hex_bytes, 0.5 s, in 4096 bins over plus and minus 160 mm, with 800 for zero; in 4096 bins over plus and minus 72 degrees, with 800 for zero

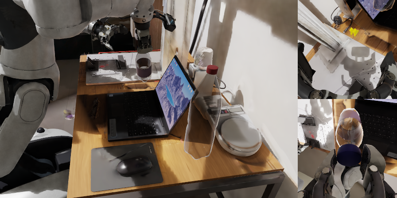R -9 354 923, 6 91 42, 23 40 -89, 43. L -123 423 1184, 88 25 -41, -48 52 -71, 120. Camera 624, 2 54 84, 100 -3 0

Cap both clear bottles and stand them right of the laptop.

84EDA852E750816992BD38037FF803800800800000
